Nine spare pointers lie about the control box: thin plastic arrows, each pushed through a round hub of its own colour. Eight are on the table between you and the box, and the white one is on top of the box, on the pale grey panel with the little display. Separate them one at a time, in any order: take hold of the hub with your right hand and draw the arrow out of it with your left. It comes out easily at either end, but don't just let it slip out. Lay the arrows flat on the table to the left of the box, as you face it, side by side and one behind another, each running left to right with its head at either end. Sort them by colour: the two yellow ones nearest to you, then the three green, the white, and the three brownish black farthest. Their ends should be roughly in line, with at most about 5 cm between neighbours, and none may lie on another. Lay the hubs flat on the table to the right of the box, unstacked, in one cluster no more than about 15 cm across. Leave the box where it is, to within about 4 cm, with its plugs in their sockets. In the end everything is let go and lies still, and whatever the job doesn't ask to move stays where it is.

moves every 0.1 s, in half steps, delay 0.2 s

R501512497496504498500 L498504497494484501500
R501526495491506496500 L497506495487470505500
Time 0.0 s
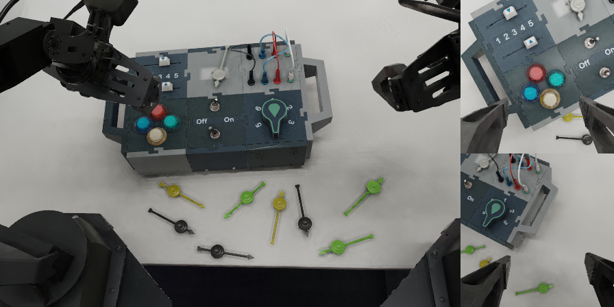C563 R539611331465578552587507549067 L450629341516592536590501456068

R504552491482512490495 L498508492483466507500
R506572487476518486495 L500500496485466506500
R506560490481514488494 L500496500491474505500
R507564489480512486494 L498496501492476502500
R507572489476516486494 L498498501489472502500
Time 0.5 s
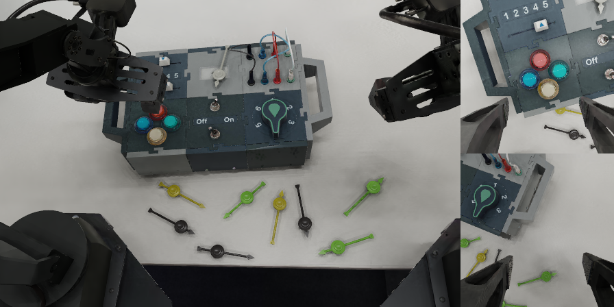C563 R539620329473585545591507540062 L449631338506596528598500478068

R506564487478514487494 L499496503491476501500
R507566484477514488494 L501496502491474501500
R507572484475516489494 L500498500489470502500
R508564486478514490494 L501498502491474501500
R509562481478516490494 L500498500490474499500
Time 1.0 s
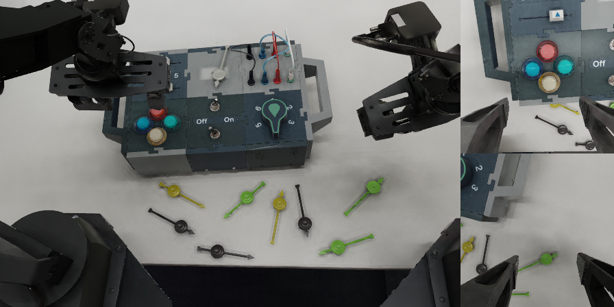C563 R540635327486594532596505528051 L448633337500598519600501499068

R510568473474516492494 L500498500489470497500
R508560474477514493494 L500498500489472497500
R510560473477516493500 L498498501489470497500
R512560470475518494500 L497498502488466495500
R512550472478516494500 L497498502491472496500
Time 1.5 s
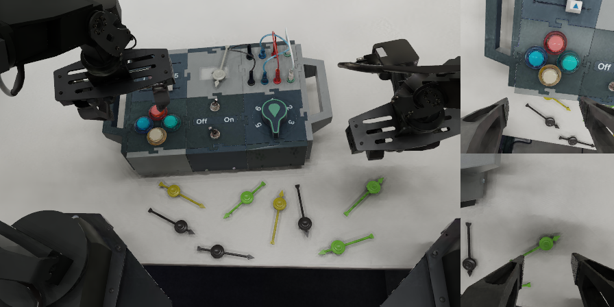C563 R542648322494598517598503518042 L449634335497599511599501517068

R509538483484514496500 L498498501490468494495
R508534493486512496500 L499500498487462494495
R504520502493556500500 L497500499486456492494
R501506506498600501500 L496500498485456490494
R501498509503624501500 L497500499486456488494
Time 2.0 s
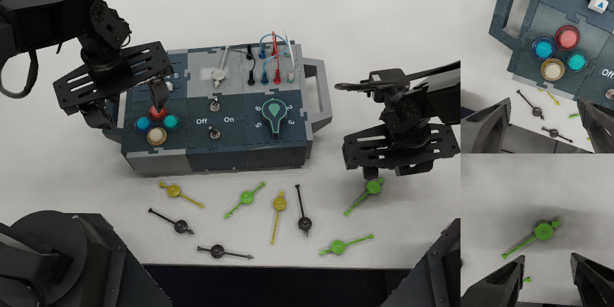C563 R544660317500600500600500504040 L448636333499600499591501542063

R501496506503626501500 L499500498487454487494
R501496506501580502500 L499502498487454487494
R502496503500532500500 L498502497487456487494
R503496505500508500500 L495506491487456487494
R504496502 L496506489486454485494
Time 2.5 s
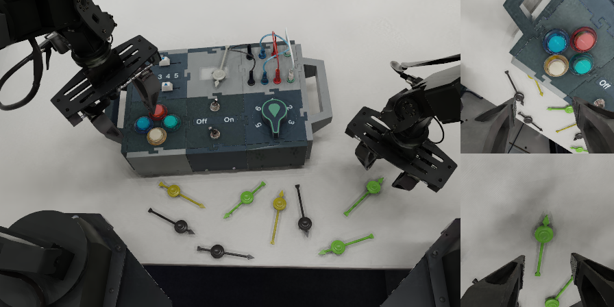C563 R543661317500600500574500433040 L448637332510599489572500569052

R502496503 L496508489488454484494
R503496505 L497508490490454483494
R503496505 L498508489492454482495
R500496504 L498506489492454482500
L498504492495454480500
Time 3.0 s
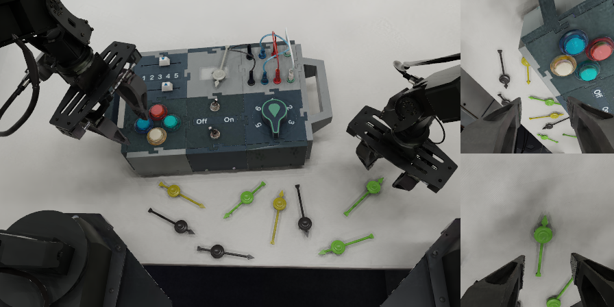C563 R544661317500600499573499431040 L448639330525596486546501589042

L498502492498456480500
L497500495497470488500
L499498498499486494500
hold
hold
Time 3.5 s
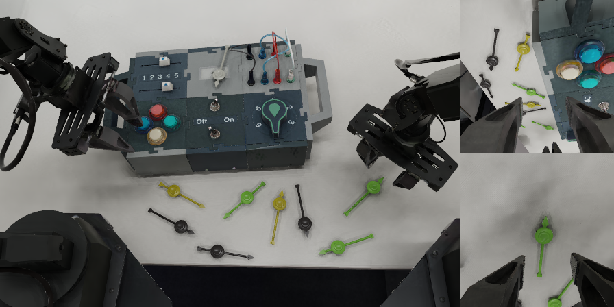C563 R544660318500600500572500431040 L447641328539592491520501598041

hold
hold
hold
hold
hold
hold
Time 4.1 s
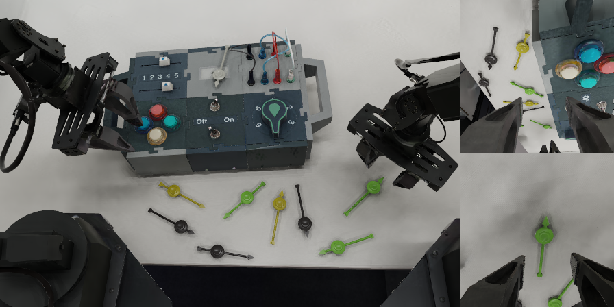C563 R544660318500600500572500431040 L447641328540591492518500598041

hold
R500510500500504500500
R498516501500506500500
R500532496500510500500
R497544495500512500500
R498548489499508498500
R502546487
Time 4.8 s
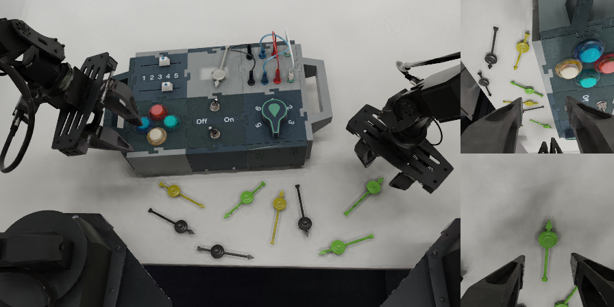C563 R543663319499600501568501427040 L447640328540591492518500598041

R503538485
R505530485
R505524485
R505518485
R505516485
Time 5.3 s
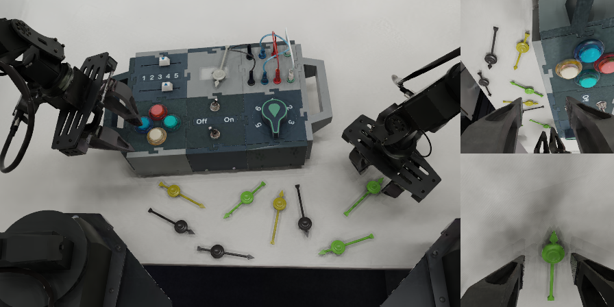C563 R542671319499600502566502425040 L447640328540591492518500598041

R505516485
R505516485
R505514488
R505514488
R505514488
